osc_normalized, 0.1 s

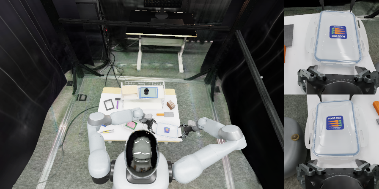R 402 -333 16, 8 51 -86, 99 -17 -1, 98. L 437 -132 11, -10 -57 -82, -99 17 0, 98. Camera -140 5 1406, 57 0 -82, 1 -100 1

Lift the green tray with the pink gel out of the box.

[0.000, 0.000, 0.000, 0.000, 0.000, 0.000, -0.94, 0.004, 0.002, 0.014, 0.000, 0.000, 0.000, -0.94]
